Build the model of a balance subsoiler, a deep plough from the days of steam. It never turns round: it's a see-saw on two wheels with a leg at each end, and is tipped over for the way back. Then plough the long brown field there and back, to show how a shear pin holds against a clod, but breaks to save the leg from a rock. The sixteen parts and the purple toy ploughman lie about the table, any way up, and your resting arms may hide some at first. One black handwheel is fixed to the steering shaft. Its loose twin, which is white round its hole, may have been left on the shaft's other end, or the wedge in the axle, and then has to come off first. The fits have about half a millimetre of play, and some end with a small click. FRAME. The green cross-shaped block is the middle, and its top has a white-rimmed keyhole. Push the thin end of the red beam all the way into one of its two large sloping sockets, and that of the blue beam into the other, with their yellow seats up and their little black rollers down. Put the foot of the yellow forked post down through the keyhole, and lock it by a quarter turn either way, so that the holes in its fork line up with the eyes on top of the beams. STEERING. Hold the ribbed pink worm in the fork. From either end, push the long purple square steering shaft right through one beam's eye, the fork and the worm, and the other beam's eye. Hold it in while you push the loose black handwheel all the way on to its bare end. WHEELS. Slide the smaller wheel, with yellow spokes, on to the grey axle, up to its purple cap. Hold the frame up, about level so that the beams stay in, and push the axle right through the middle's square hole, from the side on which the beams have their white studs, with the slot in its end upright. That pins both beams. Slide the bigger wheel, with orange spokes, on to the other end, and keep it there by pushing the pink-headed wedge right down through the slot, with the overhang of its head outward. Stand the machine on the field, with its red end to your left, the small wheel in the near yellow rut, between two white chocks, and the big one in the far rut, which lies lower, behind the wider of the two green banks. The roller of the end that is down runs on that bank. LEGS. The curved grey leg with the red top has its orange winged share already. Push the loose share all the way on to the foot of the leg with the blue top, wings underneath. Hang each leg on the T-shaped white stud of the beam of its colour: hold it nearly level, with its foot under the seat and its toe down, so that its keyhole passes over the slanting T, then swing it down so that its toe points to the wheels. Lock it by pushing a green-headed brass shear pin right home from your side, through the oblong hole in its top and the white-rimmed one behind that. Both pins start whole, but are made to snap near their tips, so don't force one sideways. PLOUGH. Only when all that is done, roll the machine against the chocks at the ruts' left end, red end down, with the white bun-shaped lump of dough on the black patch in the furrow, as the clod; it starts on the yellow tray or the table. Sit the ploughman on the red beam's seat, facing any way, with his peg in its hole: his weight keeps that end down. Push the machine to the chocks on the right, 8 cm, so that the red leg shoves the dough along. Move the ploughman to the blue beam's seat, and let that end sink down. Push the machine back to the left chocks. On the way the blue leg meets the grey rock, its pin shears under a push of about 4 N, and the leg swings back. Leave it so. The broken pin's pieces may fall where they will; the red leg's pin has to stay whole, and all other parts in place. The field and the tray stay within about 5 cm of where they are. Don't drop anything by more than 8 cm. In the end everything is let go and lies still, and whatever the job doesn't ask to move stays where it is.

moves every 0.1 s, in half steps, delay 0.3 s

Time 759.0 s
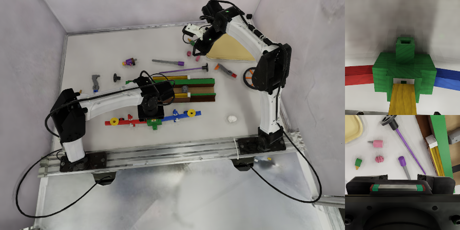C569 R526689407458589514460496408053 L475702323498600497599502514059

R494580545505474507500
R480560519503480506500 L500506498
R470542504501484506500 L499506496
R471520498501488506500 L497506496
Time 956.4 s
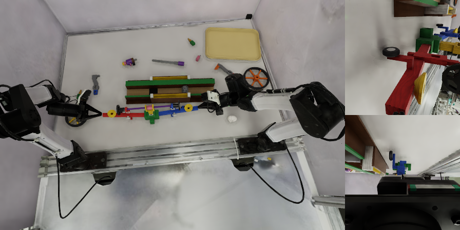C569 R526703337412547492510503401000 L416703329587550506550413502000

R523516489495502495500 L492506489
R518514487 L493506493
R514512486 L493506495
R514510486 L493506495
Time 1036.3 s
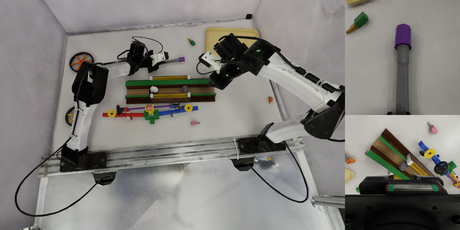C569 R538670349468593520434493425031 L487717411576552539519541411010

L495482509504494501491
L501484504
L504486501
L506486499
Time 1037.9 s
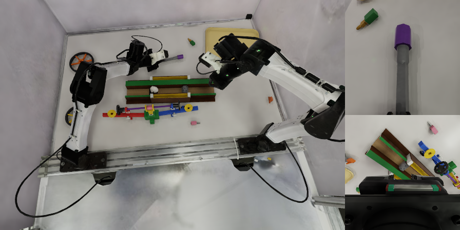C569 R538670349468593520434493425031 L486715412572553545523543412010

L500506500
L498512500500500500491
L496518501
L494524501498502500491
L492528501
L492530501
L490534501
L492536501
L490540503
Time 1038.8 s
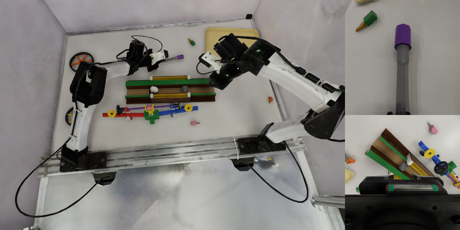C569 R538670349468593520434493425031 L486715411573553544522542412010

L490544501
L488548502
L488552502
L488556502
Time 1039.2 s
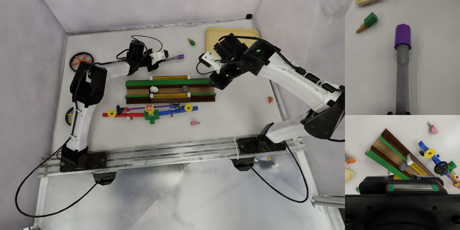C569 R538670349468593520434493425031 L486714411573552544522543412010

L490560499495500505491
L490562499495500505491
L488566500495500505491
L488568500495500505491
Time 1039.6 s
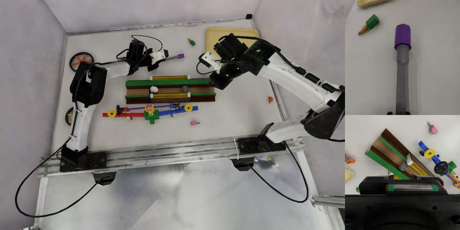C569 R538670349468593520434493425031 L487713412574551544522544413010

L488570502495498505491
L492562499495498505491
L494554499497498504491
L494548501
L494550499497496504491
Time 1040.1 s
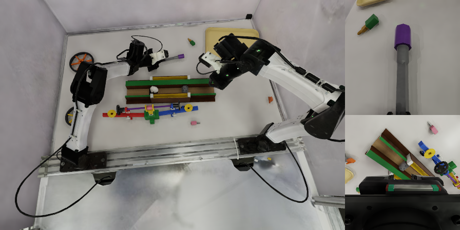C569 R538670349468593520434493425031 L487714412574551544522544413010

L494552499497496504491
L494552499497496504491
L492552499495496505491
L492552499495496505491
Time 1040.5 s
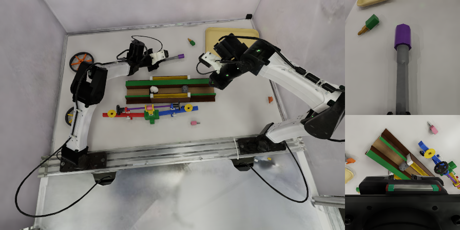C569 R538670349468593520434493425031 L487714412574550544522544413010

L492552499495496505491
L492548497495496505491
L494530499494498503491
L493526495493498505491
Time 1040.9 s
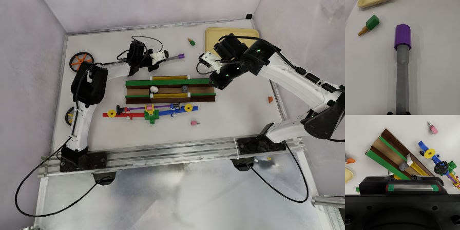C569 R538670349468593520434493425031 L487715412574550545522544413010

L493526495493498505491
L493524495493498505491
L500500500500500500491
hold
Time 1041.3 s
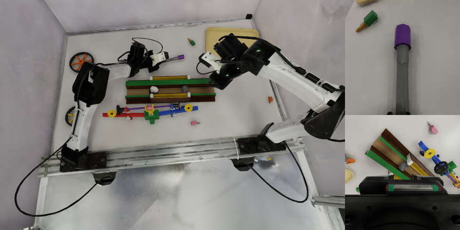C569 R538670349468593520434493425031 L487717413574550546523546414010

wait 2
L500502500500500500514
L500502500500500500507
L500500500500500500506
L500494500
L500492500
L500492500
L500492500
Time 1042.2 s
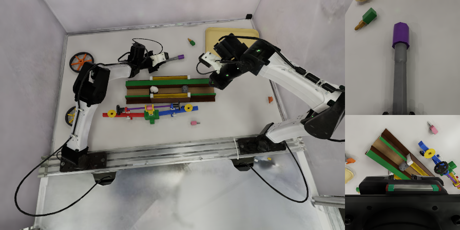C569 R538670349468593520434493425031 L487718413574550546523545414017

L497484506492502497505
L492474513485502492505
L492476513479502491508
L497478508476504489505
L495480511476504489500
L495484509477504491500
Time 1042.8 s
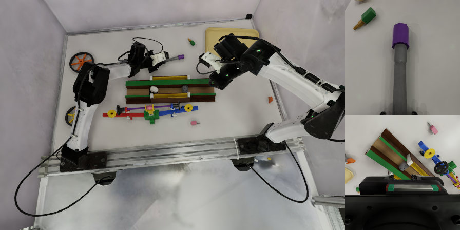C569 R538670349468593520434493425031 L487718413574552543523541412023

L497482508476504489500
L497482506476504489500
L499480506476504489500
L497480506476504489500
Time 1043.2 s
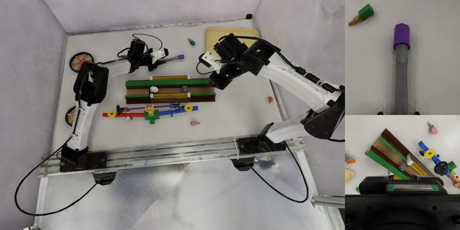C569 R538670349468593520434493425031 L487718413575555537524530408025

L497480506472504488500
L497478504466504486500
L498484502470502488500
L499490496477502491500
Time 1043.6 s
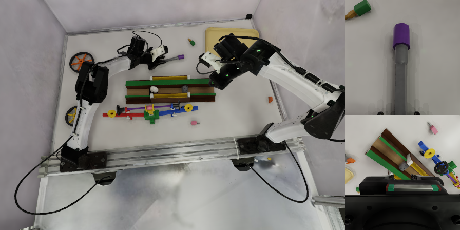C569 R538670349468593520434493425031 L487718413577557530524519405025

L503498490481502492500
L507498493485504494500
L508490499491504493500
L508488499493504493500
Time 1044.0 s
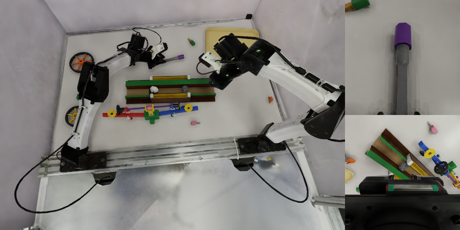C569 R538670349468593520434493425031 L487719413578558524525507403025

L504488497495504495500
L504488499497504494500
L502488500499504494500
L502488502499504494500
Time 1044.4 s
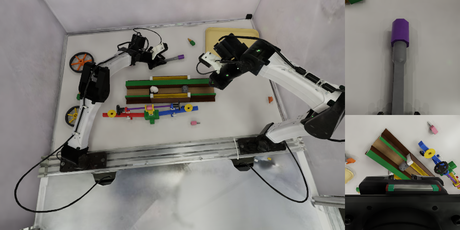C569 R538670349468593520434493425031 L488719413578559522525502403025

L504488501
L502488502
L500488502
L499488504
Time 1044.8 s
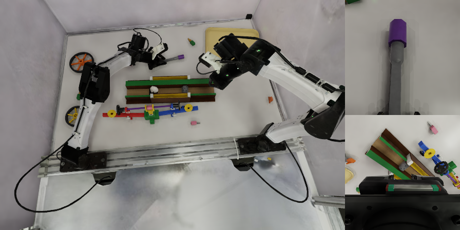C569 R538670349468593520434493425031 L488719412579558520524501403025

L499490504
L499490506
L497490506
L497490506
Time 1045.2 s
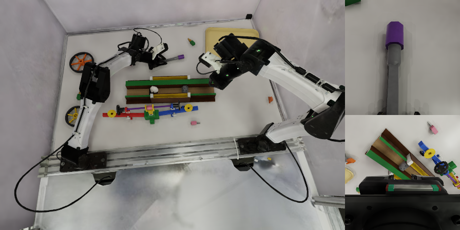C569 R538670349468593520434493425031 L489719412580558519523500403025

L499492504
L499492504
L501492504
L502492502
L502492502
L502492502
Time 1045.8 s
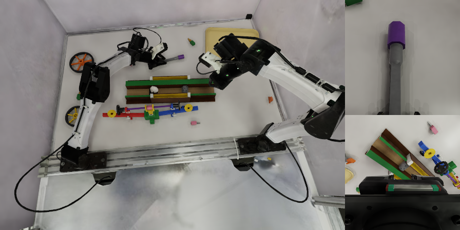C569 R538670349468593520434493425031 L488719412580557519524500403025

L502492502
L502492502
L502494502
L500494502
L500494502
L500494502
L501496504
L499498506
L499502508
L499504510
L497510508
L496522503
L494534499
L494538497494500503500
L494538497494500503500
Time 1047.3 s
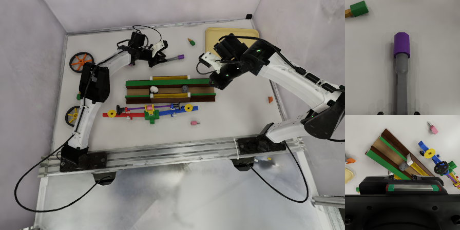C569 R538670349468593520434493425031 L489716414580556521524503403025

L494538497494500503500
L494538497494500503500
L494538497494500503500
L494536497494500503500
L494532497494500503500
L496520497
L500506498
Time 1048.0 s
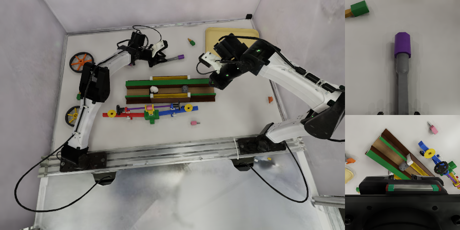C569 R538670349468593520434493425031 L489717414580556521524502403025

L499506496
L499506496
L499506496
L499506496
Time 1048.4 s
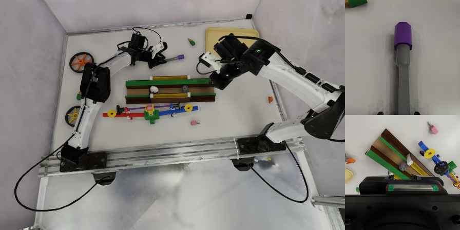C569 R538670349468593520434493425031 L488719414580556520524501403025

L499506496
L499506496
L499506496
L499506496
L499506496
L499506496
L499506496
L499506496
L500500500500500500500
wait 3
L500500500500500500475
L500500500500500500475
L500500500500500500486
L500500500500500500491
L500500500500500500491
L500500500500500500491
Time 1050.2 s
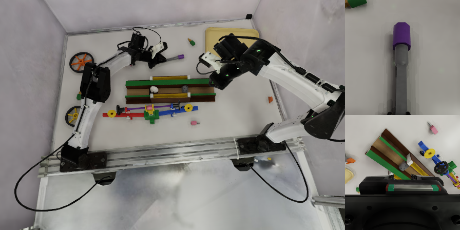C569 R538670349468593520434493425031 L488719414580556520523501403010

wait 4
R485490508494510519500 L512468496502502500491
R470482516491518538500 L521434493504504499491
R441478530483532567507 L521414477502508502491
R418478539474542590507 L516396468504510501491
R410470534465540612511 L525364434514526502491
R406456533460536626506 L536330404523540503491
R423442514457522633509 L540304380532554500491
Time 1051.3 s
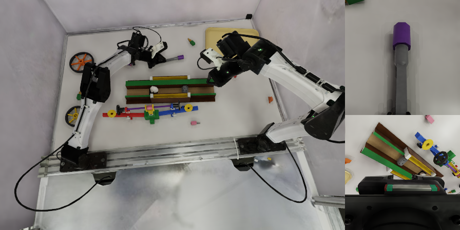C569 R535670352457588519429480433035 L488719413579559517523498403010

R441424498459508635505 L542296363536562495491
R468428470462490622507 L532310348535566493491
R489434449466478609500 L521332338531566492491
R488450439477472584505 L508350333527566490491
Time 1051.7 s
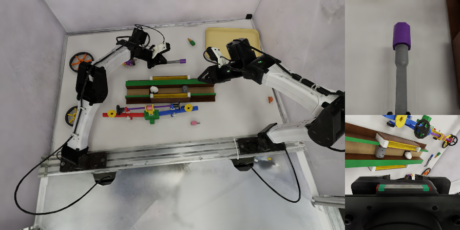C569 R527674356424562517437434459046 L490706401577563508508502400010

R481464436490470562500 L501356330526566486491
R462454459502476542500 L495368353524558483491
R448454475506482527500 L489384376524552481491
R456456486506486517500 L491400400520542481491
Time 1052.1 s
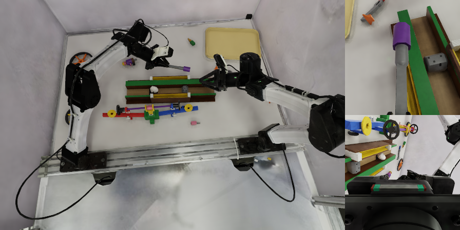C569 R526674351404525509473406477052 L493687380576564493479513403010

R473464492508492513500 L493416414516534482491
R486466500510496511500 L497432434510524485491
R490472499507498509500 L503440449506518485491
R490478499507496505500 L507442465506512485491
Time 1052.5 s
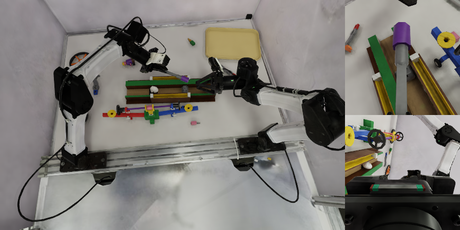C569 R520672347401514502486404477053 L491676366575563482460522411010

R492482499505496505500 L506444473506508485491
R492484497504496503500 L509444475506508483491
R494488497 L509444477506506483491
R495494495 L509446479506506485491
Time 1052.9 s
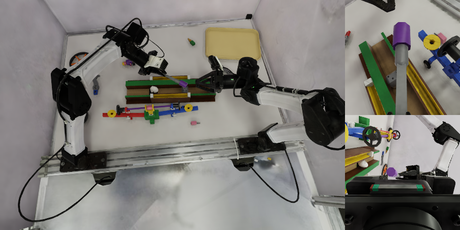C569 R520670347401511502488404475053 L490675361574564478454523414010

R498496498 L508458485505504489491
L507478495503502494491
L504500503
L501508508
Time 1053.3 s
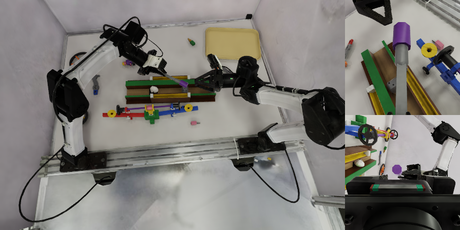C569 R519668347401510501490404474053 L491669359576560477453527416010

L501508508
L499510508
L499510506
L499510506
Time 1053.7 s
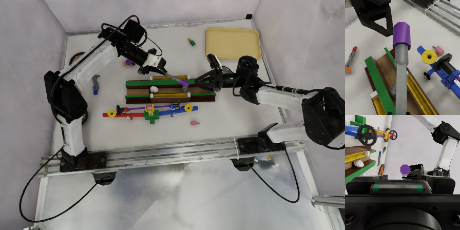C569 R519668347400510500490404473053 L491667358578558477453529416010

L499510506
L499510504
L499510504
L499510504
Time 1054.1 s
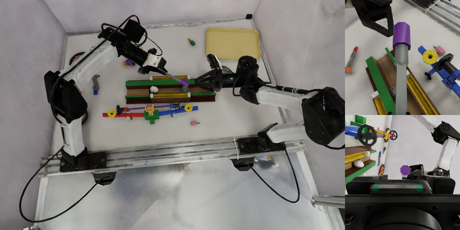C569 R519668347400510500490404473053 L492666358578558477453529417010

L499510504
L501510504
L500508502
L500506502
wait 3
R490502497
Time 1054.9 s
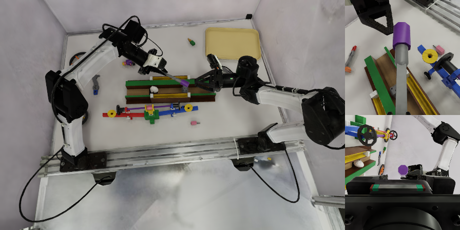C569 R519668347400510500490404474053 L492668358578558476453529416010

R479502497
R471502498
R468502500
R467498506502506502500
R469496508504506501500
R477492509504506503500
R479490511504506503500
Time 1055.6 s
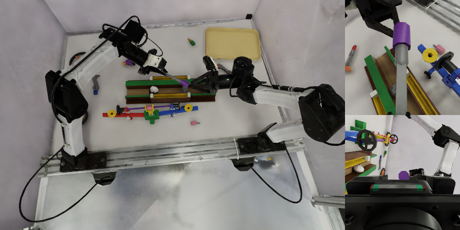C569 R515670345401511497490404475053 L492668358577559477453529416010

R481490509504506503500
R479492507504506503500
R478492505504504503500
R479492507504506503500
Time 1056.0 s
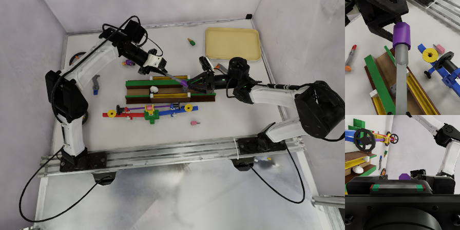C569 R511670346401512498489404476053 L492668358577559477453528416010

R485492508504504503500
R487488508507504505500
R491488507505504505500
R493488507505504505500
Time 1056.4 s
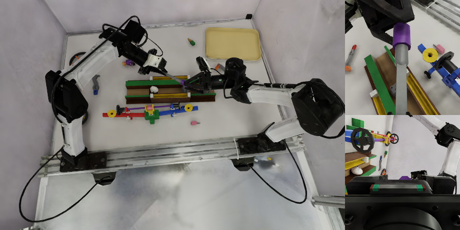C569 R508671345401512498489404476053 L492668358577559477453528416010

R495488505504504503500
R497488504504504503500
R497488504504504503500
R496490503504504503500
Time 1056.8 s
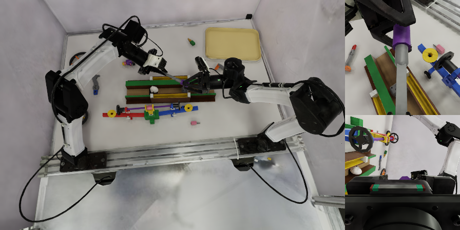C569 R508671346401512498489404476053 L492668358577559477453528416010

R496490503504504503500
R498492502
R500494502
R502496502
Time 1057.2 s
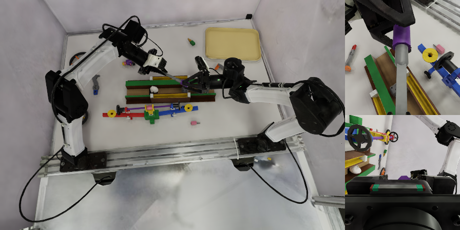C569 R507670346401511499489404475053 L492668358577559477453528416010

hold
hold
hold
R502500498500498500460
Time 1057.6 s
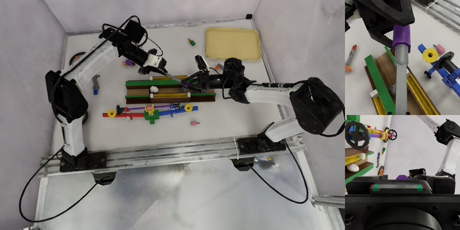C569 R507669347401510501490404474053 L492668358577559477453528416010

R502500498500498500460
R502500498500500500460
R502500500500500500480
R502500500500500500480
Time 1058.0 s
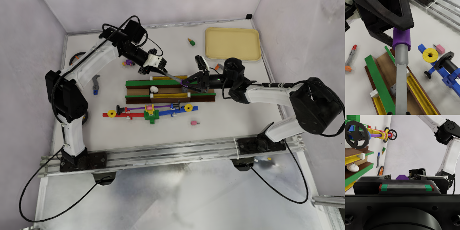C569 R507669347401510501490404474020 L492668358577559477453529416010

R502500500500500500480
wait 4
L499502508502496502523
L496504517503492504523
L499502508502496502521
L501500496500502500500
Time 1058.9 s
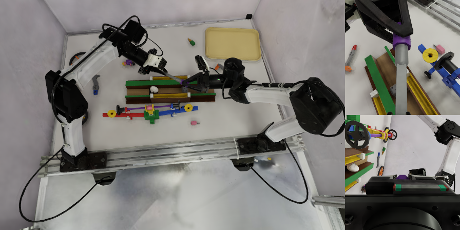C569 R507669347401510501490404474020 L492668358577559477453528416011

R500506500 L483484508504500499500
R500506500 L463470527508496501500
R500506500 L436446533507490505500
R500506500 L412432534501484510500
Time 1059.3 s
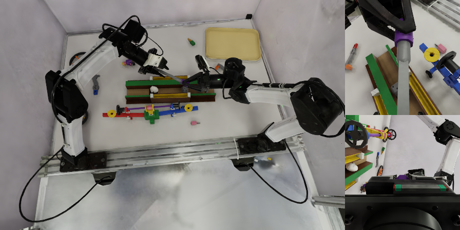C569 R507669347400510501490404474020 L492667359578559478454529416032

R500506500 L378446526492466529512
R500506500 L354466513482450545512
R500506500 L332520498472434564516
R500504500 L317544488470424575508
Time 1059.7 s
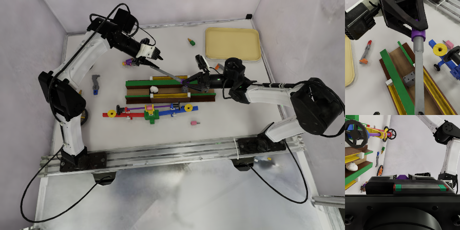C569 R507669347400510501490404474020 L484657365579560486460534415034

R500504500 L312560481474420576513
L310574481476420578508
L309584475476420578507
L306582467478422578500
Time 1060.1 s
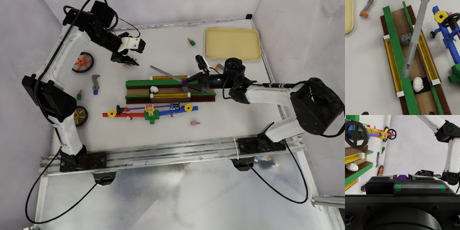C569 R507669347401510501490404474020 L463658368564577501480517404052

L304572450480422577500
L302560436484424579500
L302550426486428579500
L306548419489430580500
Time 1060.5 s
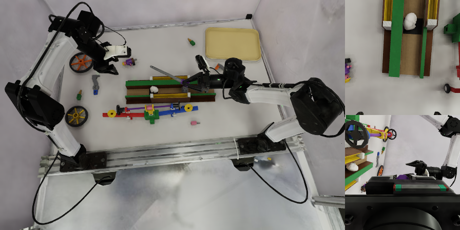C569 R507669347401510501490404474020 L437670365532595507512504401059

L313566414479434582500
L318584409469438583500
L343608414455450575500
L364624419447460568500
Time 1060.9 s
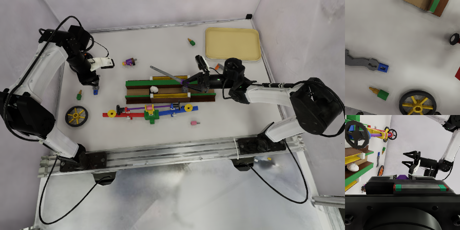C569 R507669347401510501490404474020 L411678356496600504543506410059

L403616426446476550500
L432600428452488535500
L452564440471496522500
L457542453484500516500
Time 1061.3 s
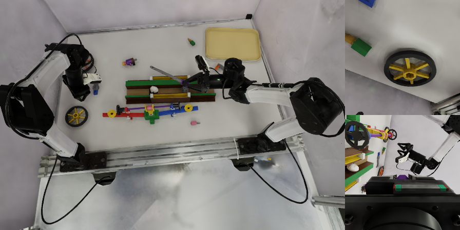C569 R507669347401510501490404474020 L389697343466591475564503423059

L465526466489502512500
L472514475491502511500
L477506481491504509500
L481502478489504510500
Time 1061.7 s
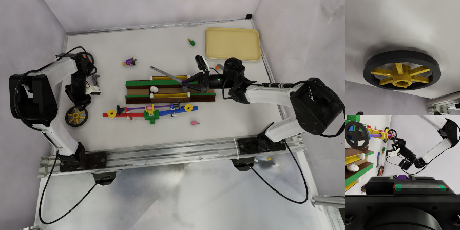C569 R507669347401510501490404474020 L386705338462586466566499425059

L480502474489504510500
L480502474487504510500
L483502476489504508500
L488498483491504505500
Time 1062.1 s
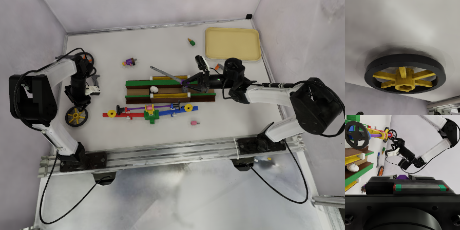C569 R507669347401510501490404474020 L385706338462586467567501425059

L492498487492502503500
L497498490494502501500
L501498492
L501500492
